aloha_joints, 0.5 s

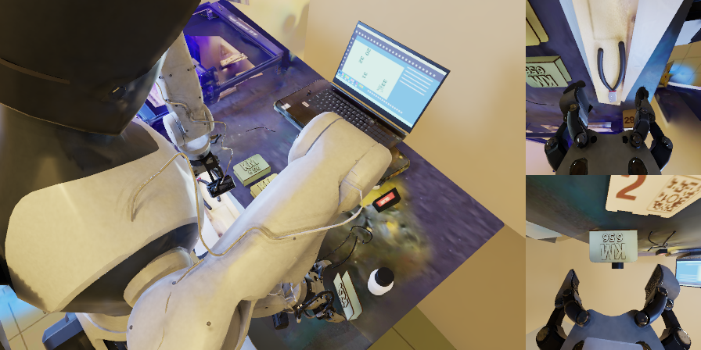R joints 30 -97 -84 -139 -57 13 71, 299 -282 82, 64 -31 -71, 44 90 0, 119. L joints 137 79 -111 -131 4 3 -23, 235 182 79, 1 2 -100, -99 10 -1, 81. Camera 6 -379 915, 37 46 -81, 78 -63 0
[2.386, 1.371, -1.929, -2.286, 0.067, 0.052, -0.397, 0.68, 0.528, -1.685, -1.471, -2.421, -0.988, 0.219, 1.246, 0.99]

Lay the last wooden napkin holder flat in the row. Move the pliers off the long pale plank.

[2.386, 1.371, -1.929, -2.286, 0.067, 0.052, -0.397, 0.67, 0.520, -1.704, -1.488, -2.424, -0.992, 0.240, 1.245, 0.99]
